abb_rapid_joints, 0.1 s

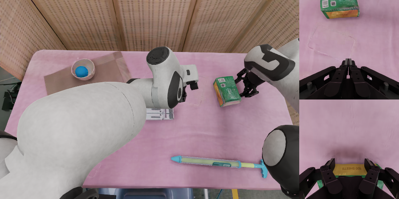R joints -12 49 -10 -83 21 124 4, 663 -451 28, -4 19 -98, -99 -17 1, 68. L joints -23 33 -10 -106 -29 152 32, 578 -150 105, 6 -42 -91, -99 -12 -2, 2. Camera 275 -8 762, 37 2 -93, 7 -100 1
T_ROB_R: MoveAbsJ [-12.0,49.3,-9.7,-83.2,20.7,124.4,3.7], vmax, fine, tool0;
T_ROB_R: g_MoveTo 67.8;
T_ROB_L: MoveAbsJ [-22.9,33.1,-10.0,-106.0,-29.5,151.7,32.4], vmax, fine, tool0;
T_ROB_L: g_MoveTo 1.7;

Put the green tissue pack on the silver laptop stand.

T_ROB_R: MoveAbsJ [-9.4,44.3,-9.8,-91.5,20.9,128.9,5.1], vmax, fine, tool0;
T_ROB_L: MoveAbsJ [-24.5,37.4,-10.0,-98.5,-29.1,149.6,29.0], vmax, fine, tool0;
T_ROB_L: g_MoveTo 0.3;
